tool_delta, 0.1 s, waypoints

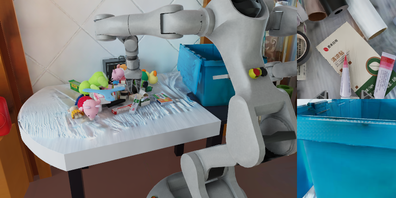R 435 393 1305, -36 34 87, 92 1 39, 119. L -84 515 1381, 2 96 30, 100 0 -6, 36. Camera 611, 0 38 93, 100 -1 0

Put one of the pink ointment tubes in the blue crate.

L501501521500501502499
